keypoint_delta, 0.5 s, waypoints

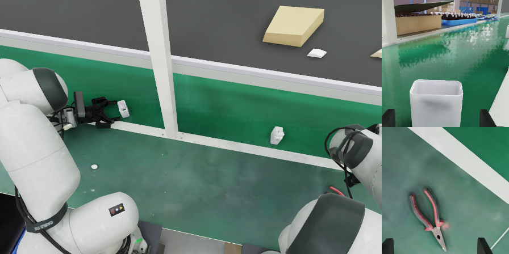R 550 776 221, 19 98 -4, 89 -16 42, 89. L -317 922 567, 92 23 30, 32 -3 -95, 89. Camera 950, 0 89 46, 100 0 0

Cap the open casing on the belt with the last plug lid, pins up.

R500500500504499502496500498 L430452465498482524490573453
